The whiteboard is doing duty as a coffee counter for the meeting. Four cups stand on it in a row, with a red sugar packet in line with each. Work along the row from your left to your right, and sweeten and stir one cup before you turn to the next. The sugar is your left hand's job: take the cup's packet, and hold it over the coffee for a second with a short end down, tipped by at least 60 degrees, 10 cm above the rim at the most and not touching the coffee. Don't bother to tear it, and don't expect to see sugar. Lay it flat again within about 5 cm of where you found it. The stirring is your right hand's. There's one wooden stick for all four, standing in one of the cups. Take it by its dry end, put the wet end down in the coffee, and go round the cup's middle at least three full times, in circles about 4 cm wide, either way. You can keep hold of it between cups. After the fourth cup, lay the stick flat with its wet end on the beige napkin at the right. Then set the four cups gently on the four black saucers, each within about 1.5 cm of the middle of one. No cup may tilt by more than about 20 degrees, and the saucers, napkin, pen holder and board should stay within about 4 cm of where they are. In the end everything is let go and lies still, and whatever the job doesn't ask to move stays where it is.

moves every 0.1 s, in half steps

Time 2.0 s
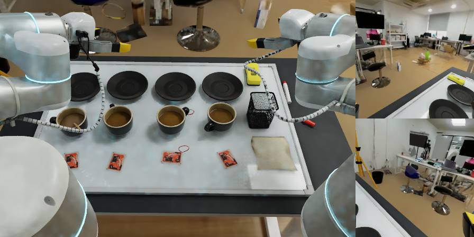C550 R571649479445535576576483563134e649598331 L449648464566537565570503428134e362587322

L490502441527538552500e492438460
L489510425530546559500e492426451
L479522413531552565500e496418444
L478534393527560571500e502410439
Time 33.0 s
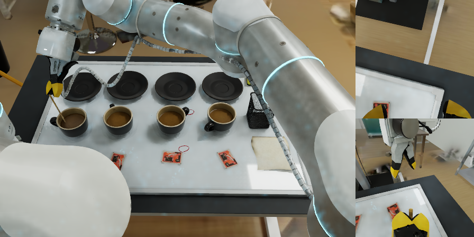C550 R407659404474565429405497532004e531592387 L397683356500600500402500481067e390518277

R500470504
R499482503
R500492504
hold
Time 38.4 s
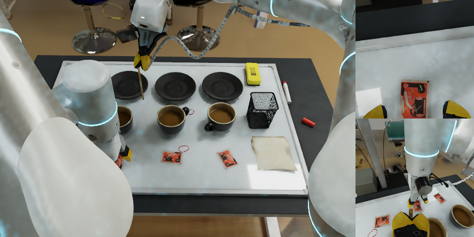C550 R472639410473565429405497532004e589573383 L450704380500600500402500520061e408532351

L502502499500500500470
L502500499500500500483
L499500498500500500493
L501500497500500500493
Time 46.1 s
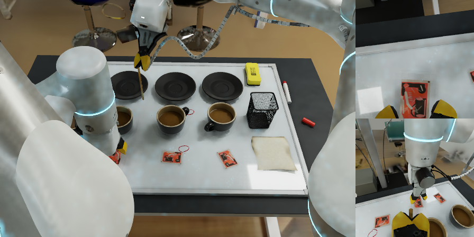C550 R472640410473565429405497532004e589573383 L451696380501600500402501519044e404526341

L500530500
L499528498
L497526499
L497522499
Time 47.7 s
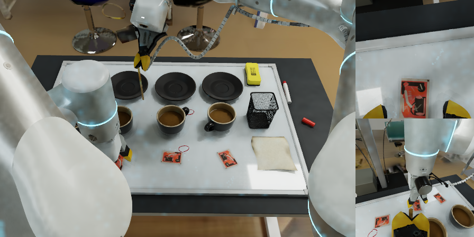C550 R472640410473565429405497532004e589573383 L451704380501600500402501520067e405532349

hold
L498488501
L498476501
L503468501
L504468500
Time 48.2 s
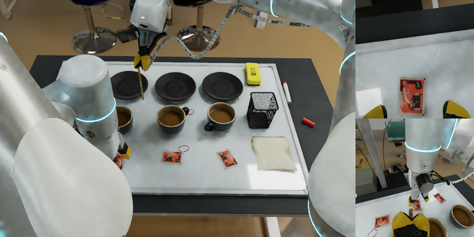C550 R472640410473565429405497532004e589573383 L450700380500600499402500520067e404530346

L504478500
L505490502
L504496500
L504498498
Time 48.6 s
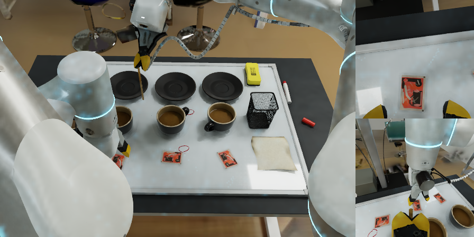C550 R472640410473565429405497532004e589573383 L450698380500600500402500519067e403527342

L504500498
L504500498
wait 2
L494492501e501492493
L469474504499500503500e494476463
L440454504e482458424
L423436505e477448394
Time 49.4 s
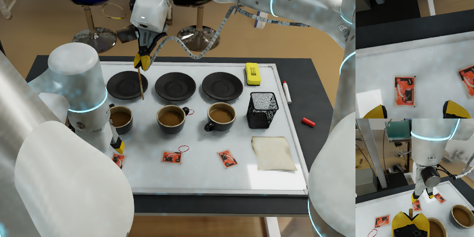C550 R472640410473565429405497532004e589573383 L444693381500600498403500522067e402523335

L420430500503494501500e479446381
L434436496504494498500e486456390
L459454497504494498500e492472422
L478478495502494499500e496488460
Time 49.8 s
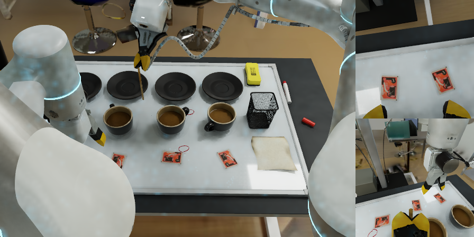C550 R472640410473565429405497532004e589573383 L434683380500600500402500521067e400515318

L493492499
L496500500
L497500499
hold
R465518501503500501497e477504508
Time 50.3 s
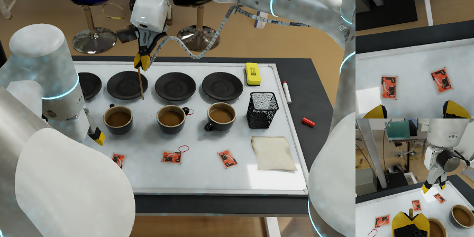C550 R471640411473566430406496533004e587573384 L433682380500600500402500520067e400515316

R388560497506500504497e425516524
R331598478508498503497e382532536
R351592462505496502497e390536530
R424546470e442522514
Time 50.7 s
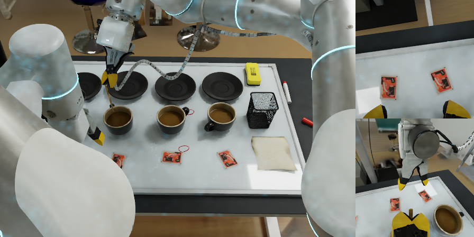C550 R446655408472568433406493533004e572577388 L433682380500600500402500520067e400515316

R481510491
R498498505
R498498505
R500498504
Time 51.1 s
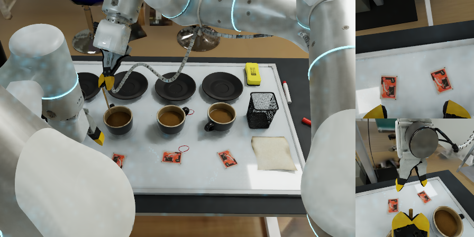C550 R444656408471568433406493533004e571578388 L433682380500600500402500520067e400515316

hold
hold
hold
R498512501
R498524501
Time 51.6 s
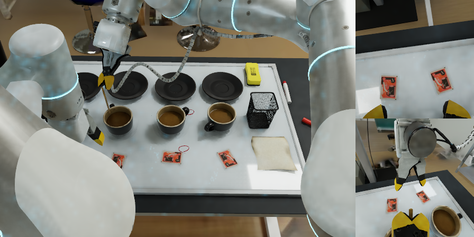C550 R444656408471568433406492533004e570578388 L433682380500600500402500520067e400515316

R504534498
R503538496
R503536496
R502536495
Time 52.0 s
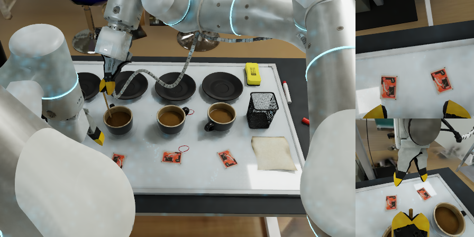C550 R444662409471568433406492533004e569579389 L433682380500600500402500520067e400515316

R503536496
R503536496
R509526487490498494497
R516518477484498490497
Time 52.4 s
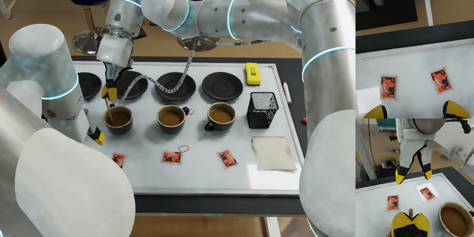C550 R445667406473566430405495532004e567580389 L433682380500600500402500520067e400515316

R508512489490500494497
R514508498497500488497
R525504497499500483497
R519502511507500486497
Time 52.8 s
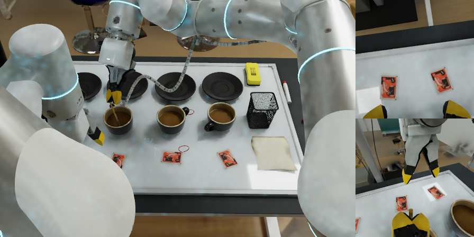C550 R449669405479566428405505532004e565580389 L433682380500600500402500520067e400515316

R515502522514500487497
R501498526518500496497
R490496527519500507497
R483496515512498512497
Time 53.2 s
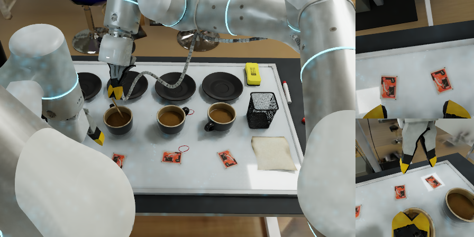C550 R449669411479575437406502533004e567579389 L433682380500600500402500520067e400515316

R478498504508498516497
R480500490497498517497
R486502476488498512497
R496506473484500503497
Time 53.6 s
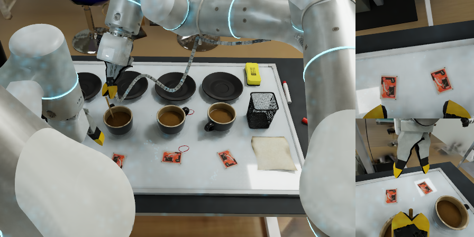C550 R444668409472570434406492533004e568579389 L433682380500600500402500520067e400515316

R503506468481500498497
R516506477484500490497
R526508485490500483497
R523504502500500482497
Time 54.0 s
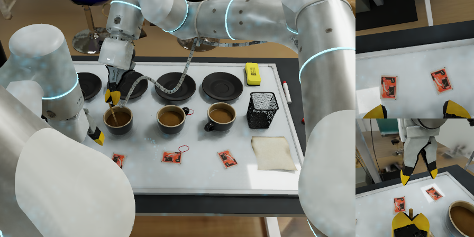C550 R449669405478565428406504533004e566580389 L433682380500600500402500520067e400515316

R519502513508498485497
R507498523514498493497
R500498529519500498497
R489496523516500506497
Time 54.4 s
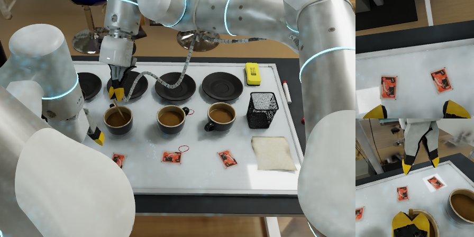C550 R450670410481574435406505533004e566580389 L433682380500600500402500520067e400515316

R480496514513498514497
R478500499505498515497
R481502487496498515497
R489504476487500510497
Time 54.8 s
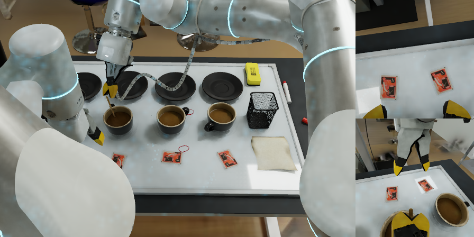C550 R445668411472572436406493533004e568579389 L433682380500600500402500520067e400515316

R496504469482500504497
R510506469482498495497
R517506474484498490497
R521506492493500486497
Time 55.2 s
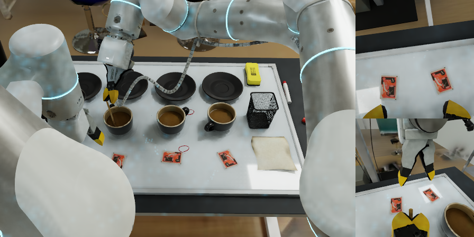C550 R447668405475565428405500532004e566580389 L433682380500600500402500520067e400515316

R526506503500500480497
R516500515508500485497
R506500526516500492497
R497498526518500500497
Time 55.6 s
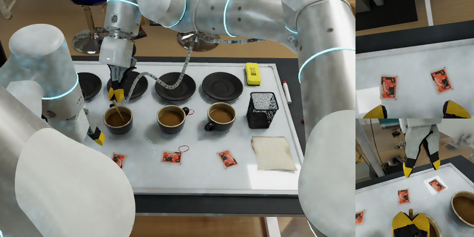C550 R450670409482572433406507533004e566580389 L433682380500600500402500520067e400515316

R489498523517498508497
R480496509511498515497
R473496499504498518497
R483502484493498514497
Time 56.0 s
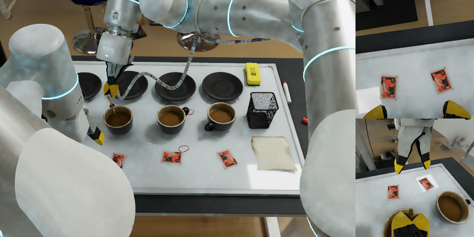C550 R445668412474573437406494532004e568579389 L433682380500600500402500520067e400515316

R490504474487500510497
R499506470483500501497
R510506464480498494497
R517502479488498488497
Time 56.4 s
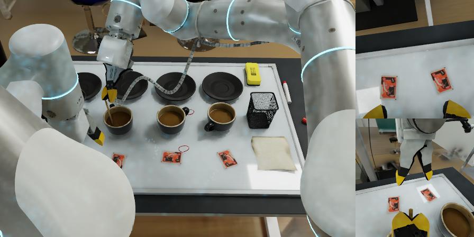C550 R446668405474565429405497532004e567580389 L433682380500600500402500520067e400515316

R523498493494500483497
R511492499498500490497
R500482504
R500476500
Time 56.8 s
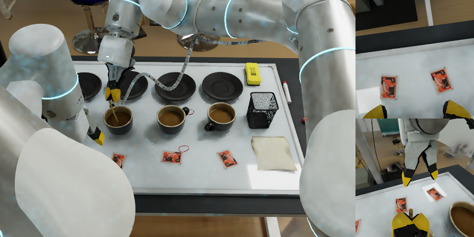C550 R448666405478565427405504532004e566580389 L433682380500600500402500520067e400515316

R498470501
R498466501
R498466501
R498466501
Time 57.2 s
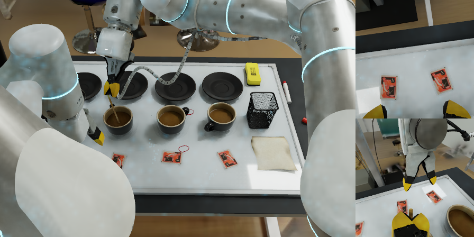C550 R448660405478565427405504532004e567580389 L433682380500600500402500520067e400515316

R498468501
R498470501
R498480501
R498492501
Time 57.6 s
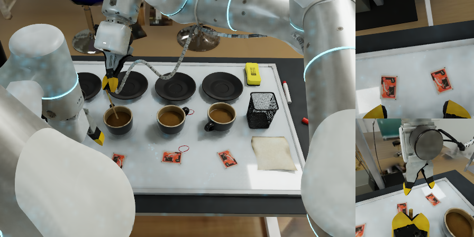C550 R448655405478565427405504532004e568579389 L433682380500600500402500520067e400515316

hold
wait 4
R529494511e518492496
R603484531504498498497e568470485
R695474552e629448464
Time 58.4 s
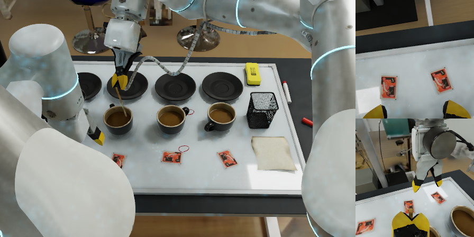C550 R460653407480566427404503529004e576576386 L433682380500600500402500520067e400515316

R760466554e670434440
R782470535501508497497e680436417
R749476507498508496497e654448414
R665486489496506497497e602468434
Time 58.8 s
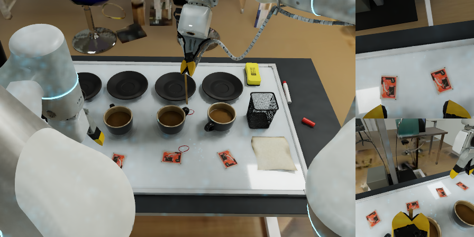C550 R508647413478566428405504532004e604566374 L433682380500600500402500520067e400515316

R572496488e545486468
R518502491
R501502493
R500504496
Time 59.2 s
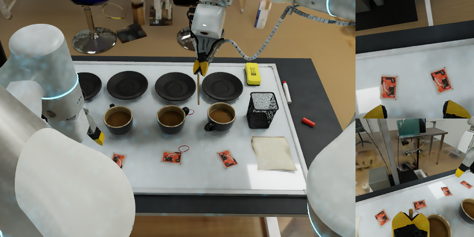C550 R513646412478565428406504533004e609564371 L433682380500600500402500520067e400515316

R500504496
R501502497
hold
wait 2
L510504502500506500500e502502510
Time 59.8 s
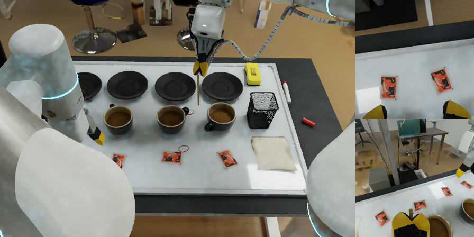C550 R513647411478565428405504532004e609564371 L433682380500600500402500520067e400516317

L535512508498526501500e500510529
L573524514496552500500e500524555
L608532522496574500500e500538580
L635538523496588500500e504548598
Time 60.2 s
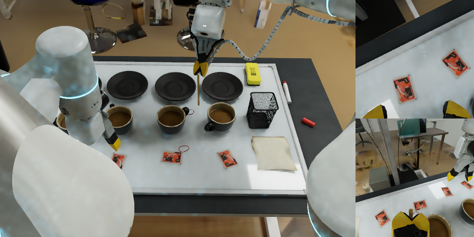C550 R513647411478565428405504532004e609564371 L448687381499600497418501558067e400520327

L654538522496598497500e512556609
L667534521498600496500e519562610
L668528514500596496500e526566607
L664520511504590494500e530564596
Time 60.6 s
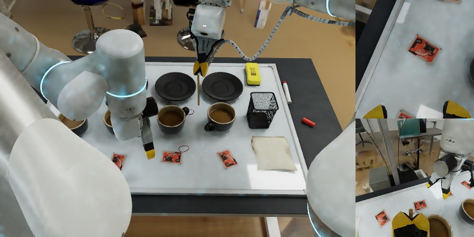C550 R513647411478565428405504532004e609564371 L477693383498600497476503597067e402531346

L643514508506576495500e531556580
L614508504505558496500e527546562
L576502502503534496500e519530540
L537500503501514497500e510514517
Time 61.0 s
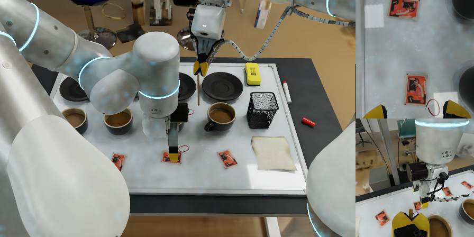C550 R513647411478565428405504532004e609564371 L496695384500600500510500599067e406539356

L511500504
L502502504
hold
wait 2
L498512501
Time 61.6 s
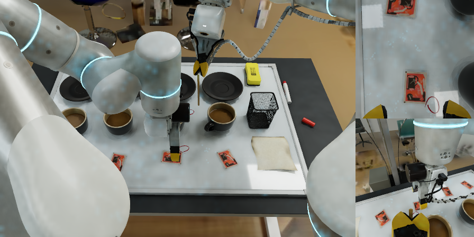C550 R513647411478565428405504532004e609564371 L497695384500600500511500599067e407540357

L496524500
L490532498
L490532498
L490532498
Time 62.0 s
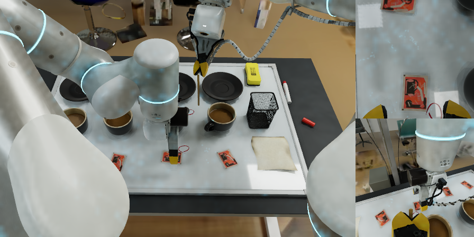C550 R513647411478565428405504532004e609564371 L496700384500600500511500599067e408542360

L490530498
L493524499
L497518499
L500512500
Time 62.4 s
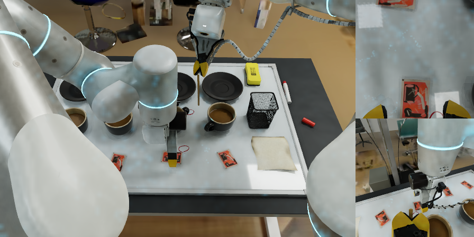C550 R513647411478565428405504532004e609564371 L495704384500600500511500599067e410544362

L499508498
L497504499500500500470
L498502501500500500470
L498502501500500500482
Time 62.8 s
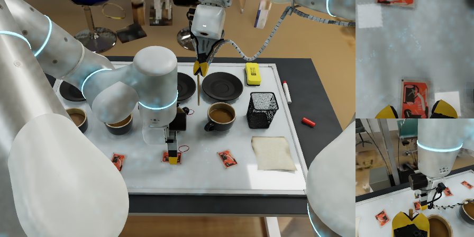C550 R513647411478565428405504532004e609564371 L495704384500600500511500599044e410545363

L499500498500500500493
L499500498500500500493
L499500498500500500493
L499488498
L499476498
L501468502
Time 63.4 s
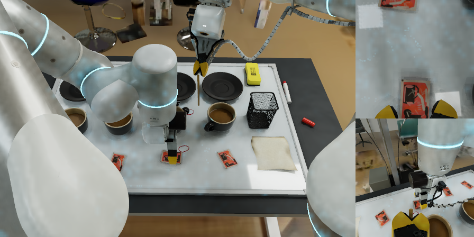C550 R513647411478565428405504532004e609564371 L495702384500600499511501599044e409543361

L502466504
L502466504
L501464502
L501466502
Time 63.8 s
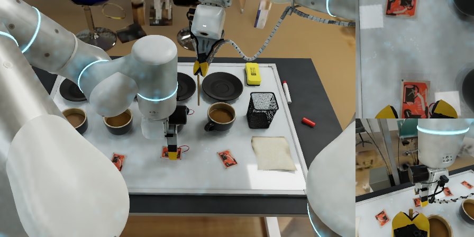C550 R513647411478565428405504532004e609564371 L495696384500600499511501599044e406540357

L501466502
L502466504
L502464504
L500464504
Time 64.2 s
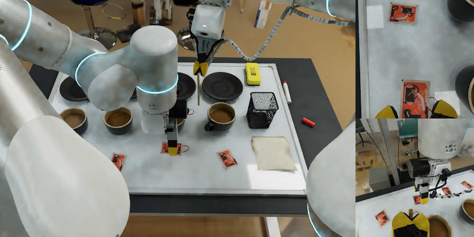C550 R513647411478565428405504532004e609564371 L495690384500600499511501599044e404537353

L499466503
L501466502
L501466502
L502478504
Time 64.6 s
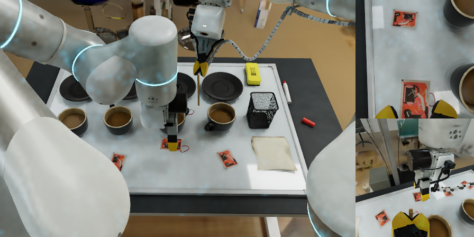C550 R513647411478565428405504532004e609564371 L495685384500600499511501599044e402534349

L501490502
hold
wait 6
L501498502500496500490e500500500
L504496505496486497490e496504500
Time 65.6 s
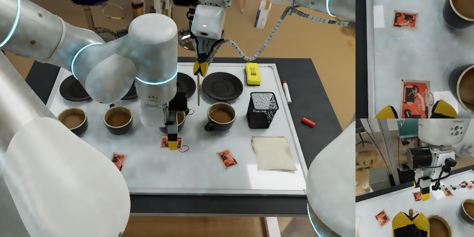C550 R513647411478565428405504532004e609564371 L495684384501600499509501600044e401534348

L511494508492474493504e490508498
L511492515487458491500e484514499
L511490519481446489490e477520498
L512488525476436487490e472524498
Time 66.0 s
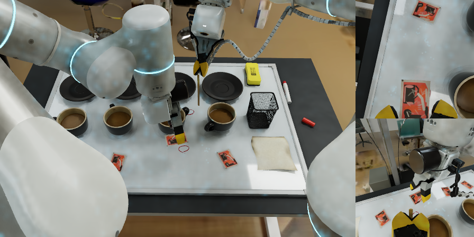C550 R513647411478565428405504532004e609564371 L499681387510599489476513596044e398537347

L510488531472428487504e470528497
L507488534467422487500e469532495
L504488538461416487500e466534494
L499490540456414487500e466538494
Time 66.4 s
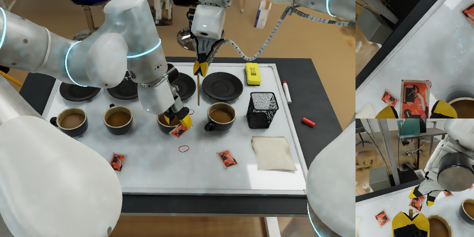C550 R513647411478565428405504532004e609564371 L502677393531592475429540559044e392543346

L496490544452412487500e466540494
L491494542445412486500e466542494
L487496542441416488500e466544494
L484500541438418490500e468546493
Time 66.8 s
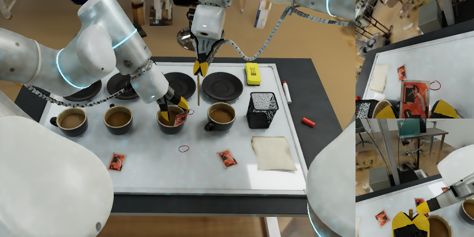C550 R513647411478565428405504532004e609564371 L502674402558575469419556485044e385551345

L484500541437422488500e471546494
L481504535435428489500e473544495
L480506532435434489500e475542494
L480504532439442487500e478540495
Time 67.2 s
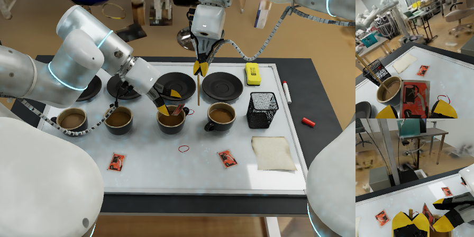C550 R513647411478565428405504532004e609564371 L500673409580554473448539424044e380560344

L480506527443450487500e480538496
L481508526448456489500e485536496
L483508521453464489500e488530497
L486506518463472491500e490526498
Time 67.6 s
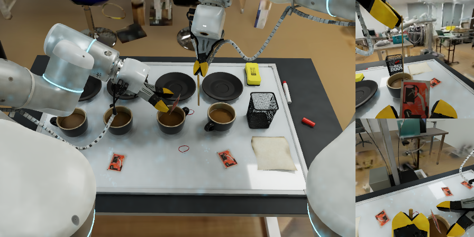C550 R513647411478565428405504532004e609564371 L497673414591538482477509403044e377566344

L489508514473480495500e492518497
L493506508485488496500e496512500
L495506504495496498500e497506499
L498504501
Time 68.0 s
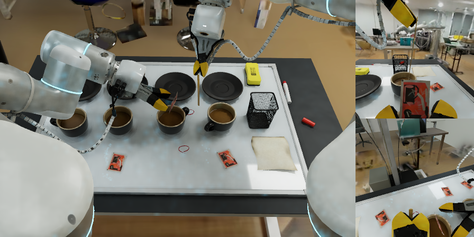C550 R513647411478565428405504532004e609564371 L496674415593534485484500401044e376568343

hold
hold
hold
hold
hold
